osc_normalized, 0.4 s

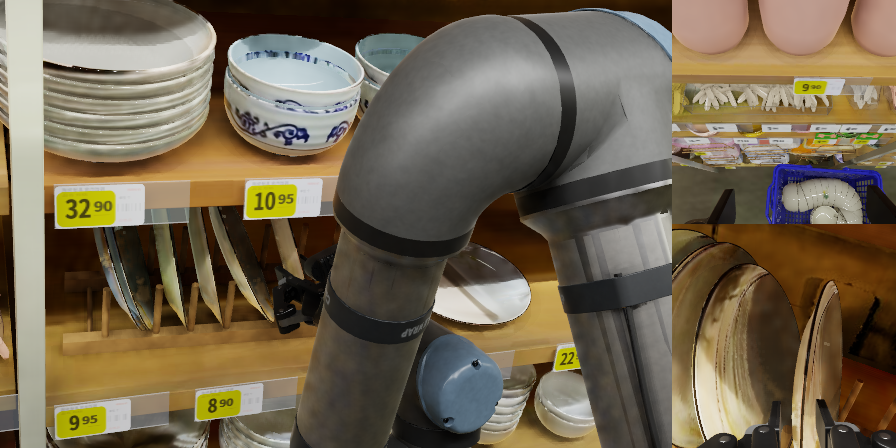R 606 -317 110, 94 17 -28, 25 -93 27, 27. L 374 365 419, 46 -2 -89, 2 -100 3, 88. Camera -138 13 707, 75 -37 -54, -34 -93 17

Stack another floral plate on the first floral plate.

[-0.005, -0.004, -0.002, 0.000, 0.000, 0.000, 1.00, 0.000, 0.000, 0.000, 0.000, 0.000, 0.000, -1.00]
